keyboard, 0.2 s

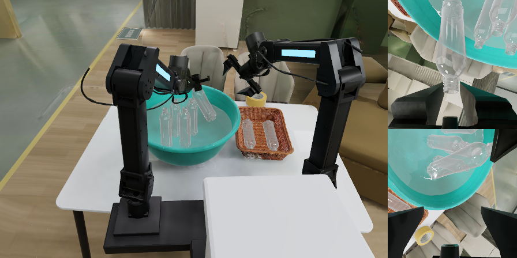R 149 495 909, -41 75 52, -65 -64 41, 84. L 8 517 928, 35 47 81, -92 35 19, 23. Camera 847, 1 62 79, 100 -1 0

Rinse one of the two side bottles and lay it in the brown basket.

R> a18 r10 s5 i2 e4 j7 L> a11 r16 s11 i3 q4 l6 x23
